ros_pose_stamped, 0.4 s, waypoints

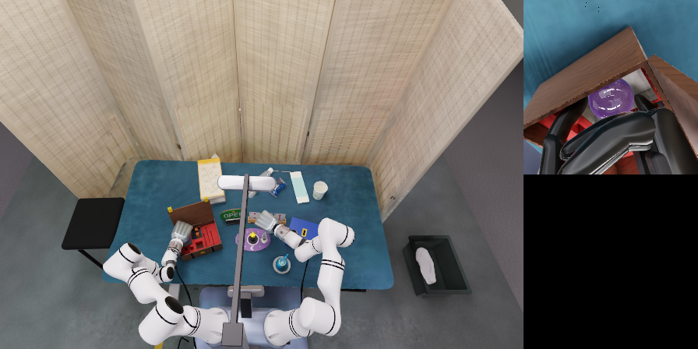R 428 -77 125, -13 11 -98, 62 78 1, 36, tips -24 100 116, -42 128 139, -43 79 93, -54 79 74, -68 84 61. L 409 318 56, -4 -23 -97, 97 -23 2, 45, tips 33 89 124, 53 129 137, 49 78 87, 63 78 74, 72 83 55. Camera -123 -33 1402, 56 -2 -83, 0 -100 2
right_pose: {position: {x: 0.4280, y: -0.0772, z: 0.1246}, orientation: {x: -0.327, y: -0.941, z: -0.032, w: 0.081}}
right_gripper: {position: 0.0356}
right_thumb: {thumb_x: -0.0236, thumb_y: 0.1001, thumb_z: 0.1161}
right_index: {index_x: -0.0416, index_y: 0.1280, index_z: 0.1386}
right_middle: {middle_x: -0.0429, middle_y: 0.0794, middle_z: 0.0926}
right_ring: {ring_x: -0.0544, ring_y: 0.0791, ring_z: 0.0744}
right_little: {little_x: -0.0683, little_y: 0.0841, little_z: 0.0613}
left_pose: {position: {x: 0.4088, y: 0.3176, z: 0.0564}, orientation: {x: 0.780, y: 0.615, z: -0.086, w: 0.079}}
left_gripper: {position: 0.0452}
left_thumb: {thumb_x: 0.0334, thumb_y: 0.0886, thumb_z: 0.1239}
left_index: {index_x: 0.0534, index_y: 0.1292, index_z: 0.1370}
left_middle: {middle_x: 0.0494, middle_y: 0.0780, middle_z: 0.0866}
left_ring: {ring_x: 0.0631, ring_y: 0.0780, ring_z: 0.0737}
left_little: {little_x: 0.0721, little_y: 0.0835, little_z: 0.0546}

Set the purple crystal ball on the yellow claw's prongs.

right_pose: {position: {x: 0.4261, y: -0.0788, z: 0.1273}, orientation: {x: -0.330, y: -0.939, z: -0.044, w: 0.089}}
right_gripper: {position: 0.0420}
right_thumb: {thumb_x: -0.0236, thumb_y: 0.1002, thumb_z: 0.1161}
right_index: {index_x: -0.0416, index_y: 0.1277, index_z: 0.1386}
right_middle: {middle_x: -0.0428, middle_y: 0.0794, middle_z: 0.0925}
right_ring: {ring_x: -0.0543, ring_y: 0.0791, ring_z: 0.0743}
left_pose: {position: {x: 0.4082, y: 0.3166, z: 0.0584}, orientation: {x: 0.779, y: 0.616, z: -0.089, w: 0.076}}
left_gripper: {position: 0.0308}
